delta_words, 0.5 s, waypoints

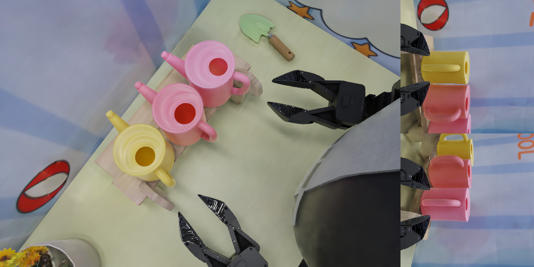R 151 557 186, -97 9 24, 24 0 97, 45. L -16 554 -41, -66 9 75, 75 0 66, 44. Camera 764, 0 98 18, 100 0 0

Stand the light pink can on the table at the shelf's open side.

R left 58 down 3 away 14 tipaway 0 close 1 L right 0 tipaway 0 close 1
